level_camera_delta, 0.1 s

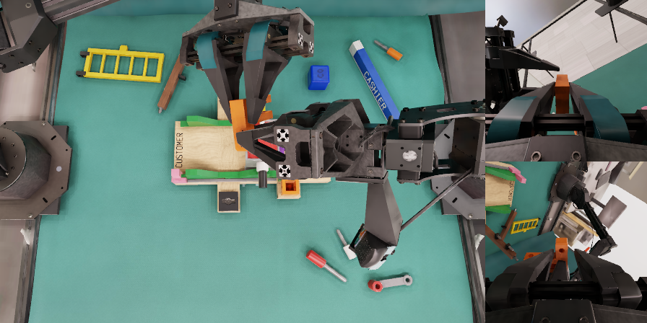R 11 350 109, -86 48 16, -50 -76 -42, 26. L -2 351 133, -4 24 -97, -85 50 16, 18. Camera 673, 0 98 22, 100 0 0

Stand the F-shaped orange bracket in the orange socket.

R536496500500501498499 L500502501500500501482
